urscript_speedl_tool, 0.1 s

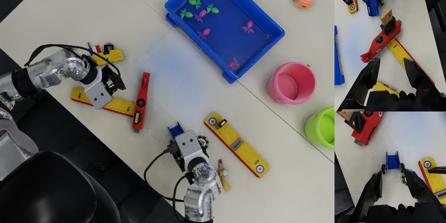R 47 843 18, -29 80 52, 89 3 46, 49. L -139 821 154, 47 84 -27, -80 27 -54, 49. Camera 905, 0 99 13, 100 0 0

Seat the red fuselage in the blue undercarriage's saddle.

speedl(in_tool([0.000, 0.000, 0.000, 0.00, 0.00, 0.00]), a=5) # right
rq_move(106) # right
speedl(in_tool([0.033, -0.054, 0.032, -0.41, -0.12, 0.53]), a=5) # left
rq_move(120) # left
